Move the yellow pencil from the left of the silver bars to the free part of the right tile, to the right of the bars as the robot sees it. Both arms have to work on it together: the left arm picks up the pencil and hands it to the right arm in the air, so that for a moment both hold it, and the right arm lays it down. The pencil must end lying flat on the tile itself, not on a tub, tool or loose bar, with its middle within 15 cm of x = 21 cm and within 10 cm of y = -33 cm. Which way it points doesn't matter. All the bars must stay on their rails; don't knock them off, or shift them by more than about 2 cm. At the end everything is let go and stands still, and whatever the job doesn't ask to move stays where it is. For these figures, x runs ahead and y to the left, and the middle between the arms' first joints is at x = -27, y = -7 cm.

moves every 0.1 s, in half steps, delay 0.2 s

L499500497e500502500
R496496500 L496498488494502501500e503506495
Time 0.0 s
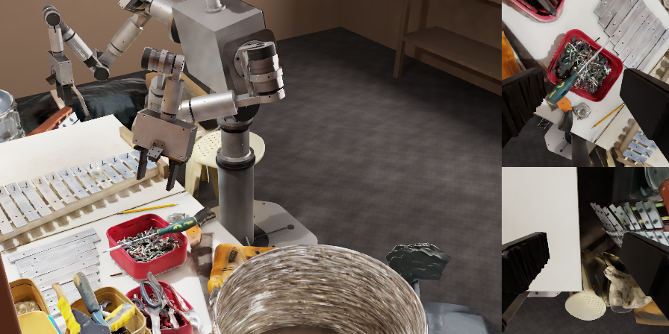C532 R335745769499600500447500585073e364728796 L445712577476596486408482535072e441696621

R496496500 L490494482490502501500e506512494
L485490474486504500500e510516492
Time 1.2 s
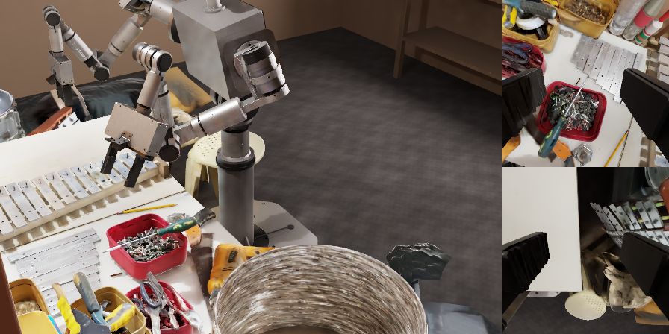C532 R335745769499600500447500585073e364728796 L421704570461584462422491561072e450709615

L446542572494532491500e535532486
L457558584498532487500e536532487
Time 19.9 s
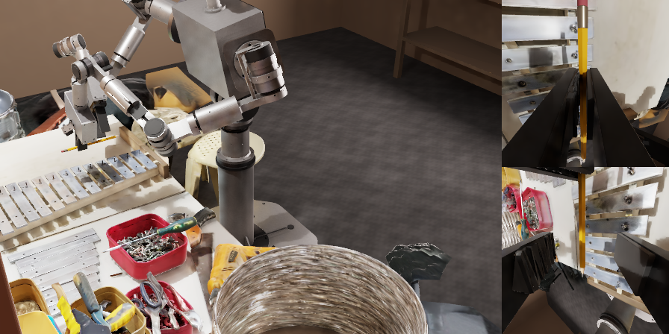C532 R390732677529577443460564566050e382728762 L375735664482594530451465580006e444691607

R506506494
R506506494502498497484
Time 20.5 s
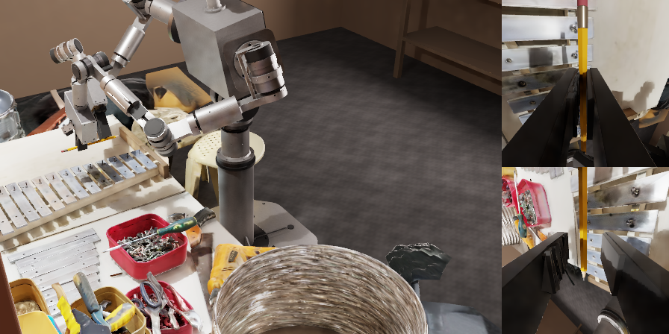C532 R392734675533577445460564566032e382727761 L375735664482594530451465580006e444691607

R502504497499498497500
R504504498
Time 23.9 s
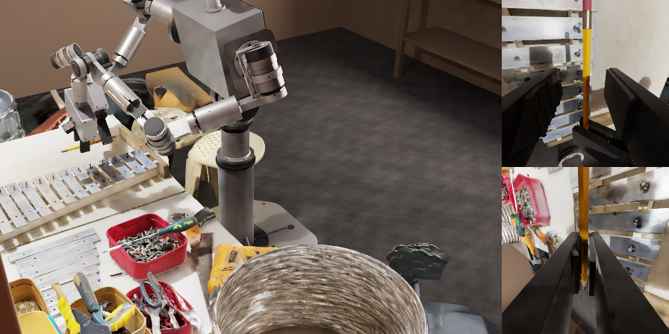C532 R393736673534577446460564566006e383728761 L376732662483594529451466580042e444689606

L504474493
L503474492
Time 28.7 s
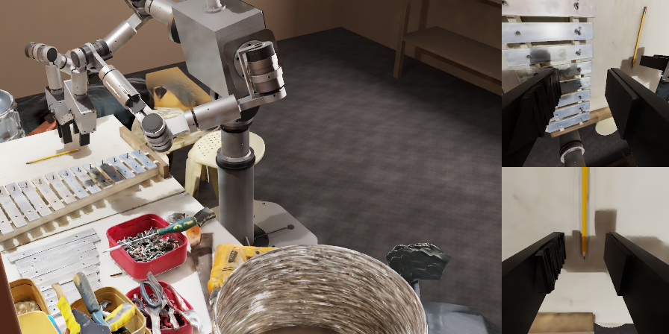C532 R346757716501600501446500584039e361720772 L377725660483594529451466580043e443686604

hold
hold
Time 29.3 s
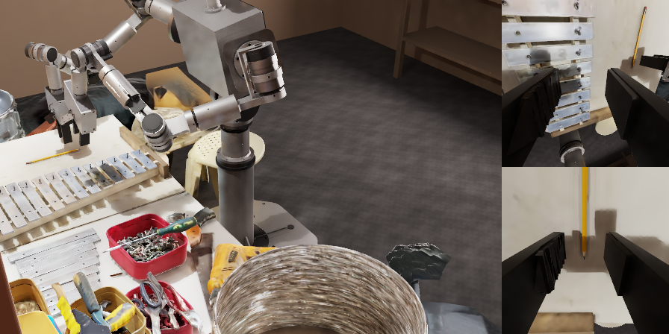C532 R346757716501600501446500584039e361720772 L377725660483594529451466580043e443686604

hold
hold
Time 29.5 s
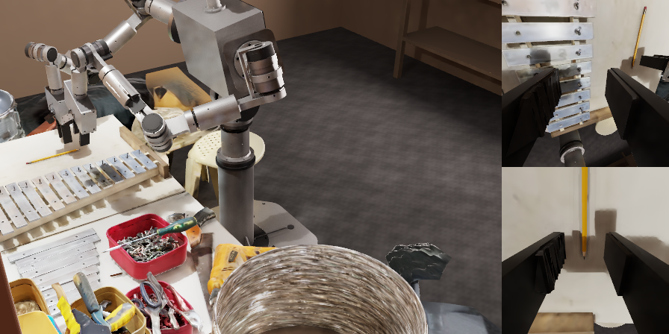C532 R346757716501600501446500584039e361720772 L377725660483594529451466580043e443686604

done
